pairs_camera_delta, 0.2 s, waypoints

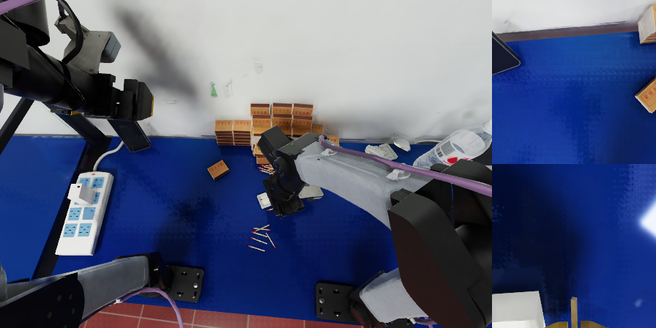R 80 109 620, -11 54 83, 32 81 -49, 1. L -229 -106 430, 11 -2 99, 99 9 -11, 93. Camera 628, -5 -45 -89

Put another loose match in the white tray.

R: position x=-18 y=-16 z=-4 rotation rx=+2.5 ry=-4.1 rz=+0.8 grip=-1 | L: position x=+0 y=+0 z=+0 grip=+1
